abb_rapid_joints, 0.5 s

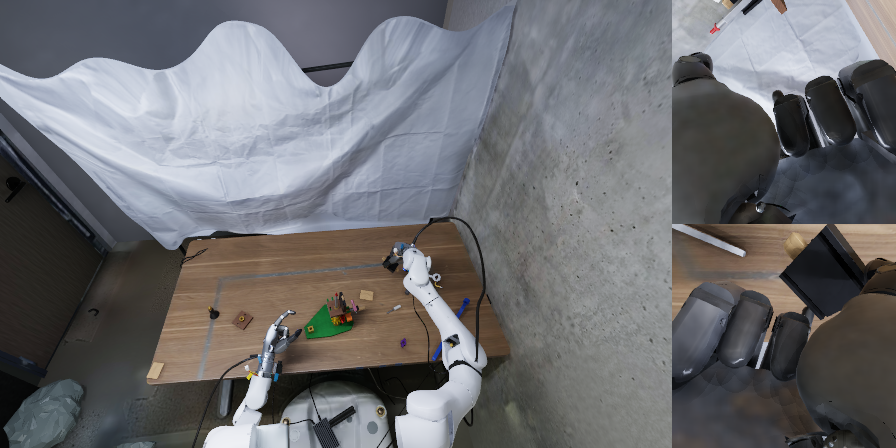R joints -16 -47 -35 -92 -25 -40 46, 680 -284 171, -10 23 -97, -82 54 21, 58, tips -77 -133 221, -77 -204 222, -31 -144 124, -10 -148 121, 4 -150 111. L joints 78 27 17 -94 -6 -42 11, 419 114 182, 34 -93 15, 94 32 -13, 68, tips -61 123 229, -60 204 230, -23 143 133, -4 147 129, 11 154 118. Camera -90 -40 1311, 67 -1 -75, -6 -100 -3
T_ROB_R: MoveAbsJ [-15.7,-47.1,-35.0,-91.9,-24.9,-40.4,45.8], vmax, fine, tool0;
T_ROB_R: g_MoveTo 57.8;
T_ROB_R: Set_thumb [-76.5,-132.7,220.9];
T_ROB_R: Set_index [-77.0,-204.4,222.1];
T_ROB_R: Set_middle [-31.4,-143.9,124.3];
T_ROB_R: Set_ring [-9.9,-148.2,121.3];
T_ROB_R: Set_little [4.3,-149.5,110.8];
T_ROB_L: MoveAbsJ [78.0,26.8,17.5,-93.6,-6.4,-42.1,11.1], vmax, fine, tool0;
T_ROB_L: g_MoveTo 68.3;
T_ROB_L: Set_thumb [-61.0,122.9,228.8];
T_ROB_L: Set_index [-59.9,204.1,229.9];
T_ROB_L: Set_middle [-22.8,143.2,133.2];
T_ROB_L: Set_ring [-3.5,147.1,129.3];
T_ROB_L: Set_little [10.6,154.4,117.5];

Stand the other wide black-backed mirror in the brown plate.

T_ROB_R: MoveAbsJ [-16.0,-45.4,-35.5,-96.5,-20.8,-40.5,44.3], vmax, fine, tool0;
T_ROB_R: g_MoveTo 15.2;
T_ROB_R: Set_middle [-31.4,-144.0,124.1];
T_ROB_R: Set_ring [-9.9,-148.0,121.6];
T_ROB_R: Set_little [4.2,-149.7,110.6];
T_ROB_L: MoveAbsJ [78.9,30.8,14.3,-99.4,-14.8,-40.0,8.1], vmax, fine, tool0;
T_ROB_L: g_MoveTo 70.2;
T_ROB_L: Set_thumb [-60.9,123.1,228.8];
T_ROB_L: Set_index [-59.7,203.6,229.9];
T_ROB_L: Set_middle [-22.8,143.3,133.0];
T_ROB_L: Set_little [10.5,154.5,117.4];
